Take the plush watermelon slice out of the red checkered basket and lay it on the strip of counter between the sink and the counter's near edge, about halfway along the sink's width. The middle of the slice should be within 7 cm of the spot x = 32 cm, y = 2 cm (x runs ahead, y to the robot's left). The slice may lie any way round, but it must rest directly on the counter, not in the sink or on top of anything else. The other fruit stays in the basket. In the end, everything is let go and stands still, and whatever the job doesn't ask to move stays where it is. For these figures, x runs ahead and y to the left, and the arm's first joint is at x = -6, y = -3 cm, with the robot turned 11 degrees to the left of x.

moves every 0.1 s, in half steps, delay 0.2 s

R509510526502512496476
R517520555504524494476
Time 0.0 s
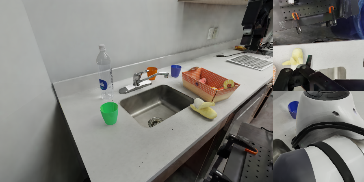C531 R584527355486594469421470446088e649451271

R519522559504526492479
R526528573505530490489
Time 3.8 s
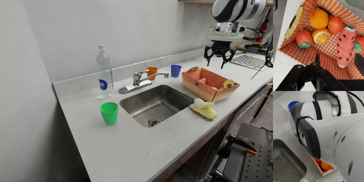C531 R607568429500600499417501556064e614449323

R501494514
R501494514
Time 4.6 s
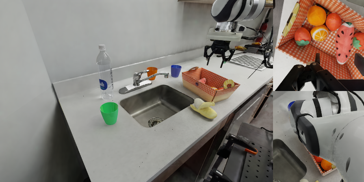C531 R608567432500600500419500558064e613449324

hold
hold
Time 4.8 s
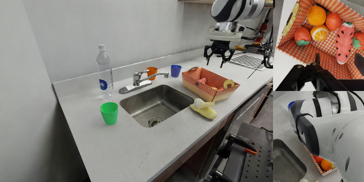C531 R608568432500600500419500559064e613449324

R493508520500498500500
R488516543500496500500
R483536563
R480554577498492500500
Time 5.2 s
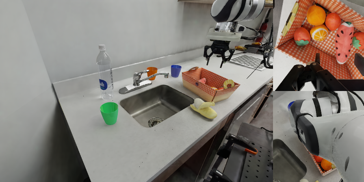C531 R608568432500600500419500559064e613449324

R480558571498490500500
R485574563498488500500
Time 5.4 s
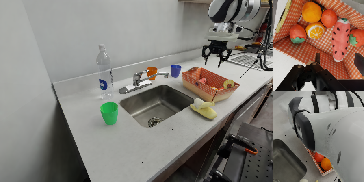C531 R606569437500600501419499559064e611452328

R489584553500488500500
R492580544500490500500
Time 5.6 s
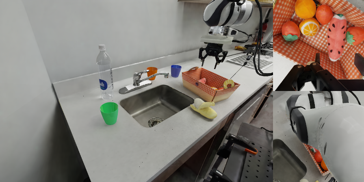C531 R605574441500600500419500558064e608455334

R494582532500492500500
R495582524502492500500
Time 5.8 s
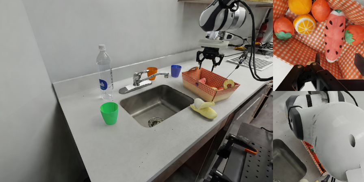C531 R604580444500600499418500557064e606459339

R495582516502494500500
R495584510502494502500
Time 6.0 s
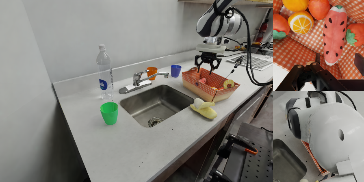C531 R604586446501600499418501557064e604462343

R496574506502494502500
R496564506502494502500
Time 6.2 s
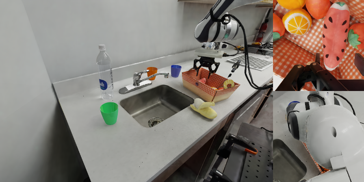C531 R604592447501600499417501556064e603465346

R496546506502494502500
R496532506502494502500
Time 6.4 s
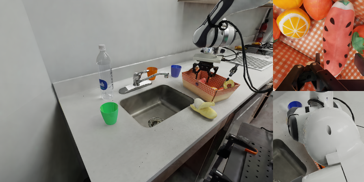C531 R604598446501600499417502556064e602467348

R496516506504494502460
R494506506504494502460
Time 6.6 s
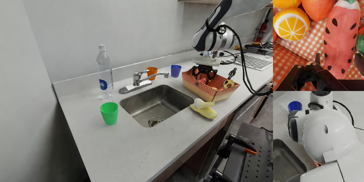C531 R604602446501600499417502556064e601469350

R494500506504494502460
R494498504502494504460
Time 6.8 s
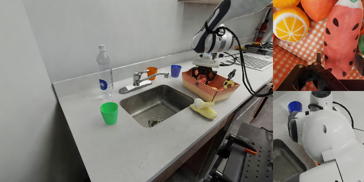C531 R604604446502600499417502556056e601470350

R494500504502494504460
R494500502502494504460
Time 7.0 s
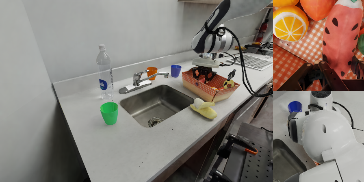C531 R604604447502600499417502556042e601470351

R496500502502496502460
hold
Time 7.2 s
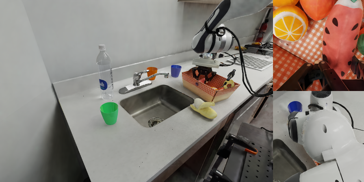C531 R604604447501600499417501556042e601470351

hold
hold
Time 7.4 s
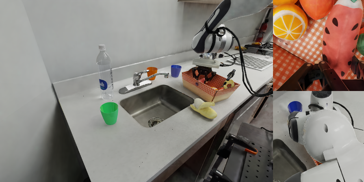C531 R604604447500600500416500555042e602470351

hold
R501486490
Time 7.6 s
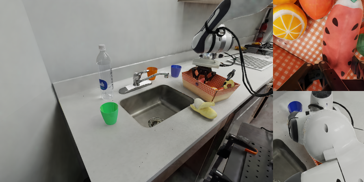C531 R603604447500600500416500554042e602470351

R503472484
R503448480
R503426472
R506398468
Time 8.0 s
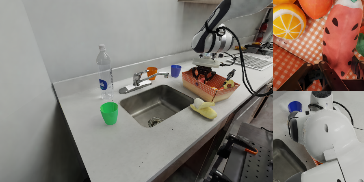C531 R603603448500600501416499554042e602469350

R508380462
R508370458494500496490
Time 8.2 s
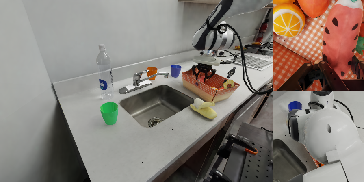C531 R603599448499600502416498554042e603467348

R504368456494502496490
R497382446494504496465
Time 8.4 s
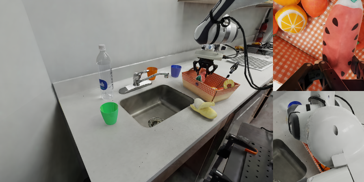C531 R603590448498600502415497553038e604464345

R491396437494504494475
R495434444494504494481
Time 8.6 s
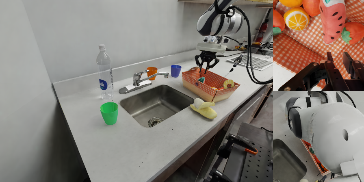C531 R602580447498600502415497553022e606459340

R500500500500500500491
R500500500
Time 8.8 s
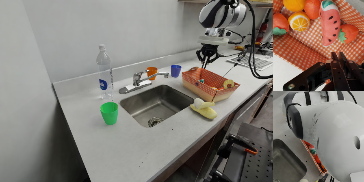C531 R601573445497600503415497552005e607456336

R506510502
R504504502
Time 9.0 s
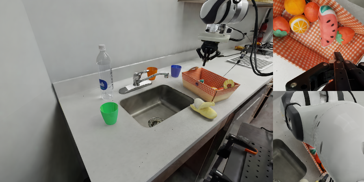C531 R599570444497600503415496552000e608455334

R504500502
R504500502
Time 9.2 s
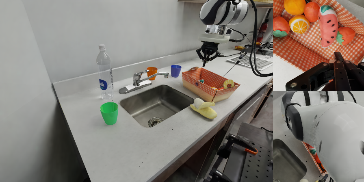C531 R600571444497600503415496552000e608455334

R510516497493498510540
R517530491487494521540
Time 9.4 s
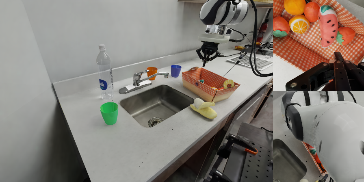C531 R600571444497600503415496552000e608455334

R523548483480490533540
R525556479476490537540
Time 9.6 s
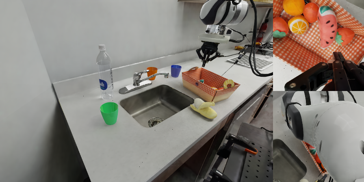C531 R599572444494600502414493551008e608455335

R517544487480492529540
R507538490483492527534
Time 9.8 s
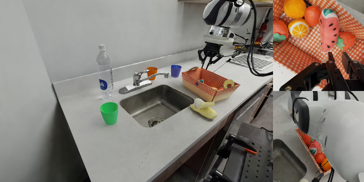C531 R601574443487599499414490550021e609456336

R492534492483490525525
R488530491483490523516
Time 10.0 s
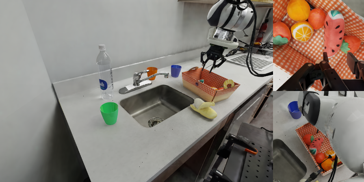C531 R604579441477597493414483549043e611458340

R492528494485492521507
R494520498489496513500
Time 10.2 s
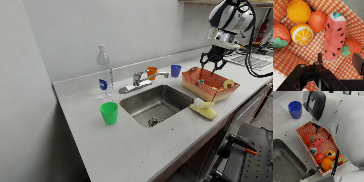C531 R603581440471595490415479548061e612460342

R494516498489496511500
R490514495489496513500
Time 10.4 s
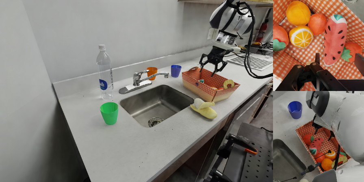C531 R603584439466593487415476547064e613462345

R488514495487496513500
R492516496487496515500
